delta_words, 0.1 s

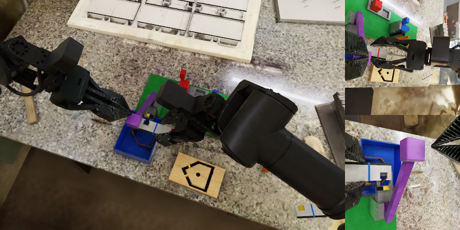R -31 684 280, -56 81 19, 32 -1 95, 36. L -110 567 273, 73 67 -11, -15 0 -99, 0. Camera 796, 0 90 43, 100 0 0

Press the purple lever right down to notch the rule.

R right 17 up 12 near 17 cw 1 tipleft 1 close 36 L right 0 tipaway 0
